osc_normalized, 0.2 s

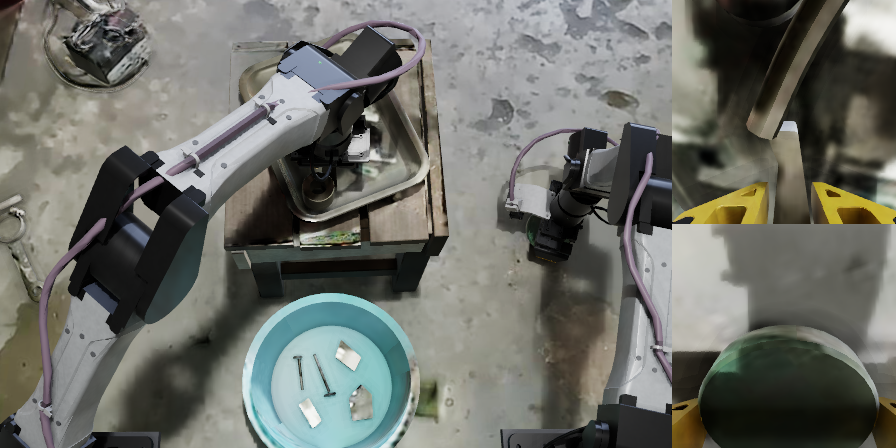R 399 -401 20, -2 -1 -100, 95 -32 -2, 80. L 397 2 357, 17 1 -99, 0 -100 -1, 19. Camera 16 -4 1201, 32 0 -95, -1 -100 0

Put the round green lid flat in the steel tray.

[-0.002, 0.000, -0.002, 0.000, 0.000, 0.000, 0.17, 0.001, 0.000, -0.002, 0.000, 0.000, 0.000, 1.00]
